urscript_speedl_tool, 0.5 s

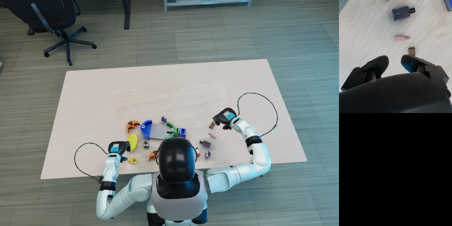R 252 933 423, 1 100 -1, -76 1 65, 20, tips -11 68 125, -10 95 123, -47 42 56. L -245 997 292, 23 97 -5, 21 0 98, 31, tips 11 62 126, 12 100 130, 46 40 54. Camera 1105, -2 88 47, 100 2 0

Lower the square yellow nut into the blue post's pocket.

speedl(in_tool([0.000, 0.002, 0.000, 0.00, 0.00, 0.01]), a=5) # right
rq_move(185) # right
set_thumb([0.000, 0.000, 0.000]) # right
set_index([0.000, 0.000, 0.000]) # right
set_middle([0.000, 0.000, 0.000]) # right
speedl(in_tool([0.019, -0.004, 0.071, 0.02, 0.04, 0.00]), a=5) # left
rq_move(182) # left
set_thumb([0.000, 0.000, 0.000]) # left
set_index([0.000, 0.000, 0.000]) # left
set_middle([0.000, 0.000, 0.000]) # left
